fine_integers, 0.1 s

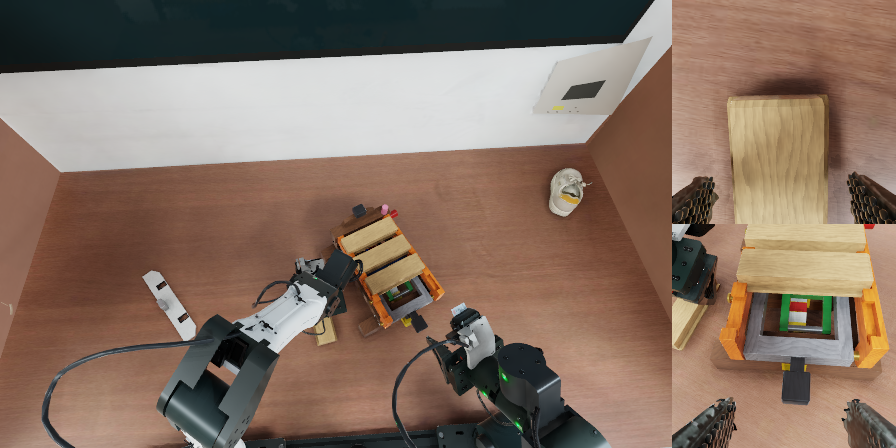R 183 -162 189, 73 36 -58, 44 -90 -1, 50. L 305 73 27, 25 5 -97, 18 -98 0, 64. Camera 57 43 865, 48 -3 -88, -7 -100 -1
18269,-16151,18874,-25484,-5885,-13161,5022,30544,7268,2655,-30753,-2738,-4038,6361

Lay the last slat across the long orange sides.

18269,-16151,18874,-25491,-5898,-13137,5044,30816,7308,2523,-30752,-2872,-4042,6422
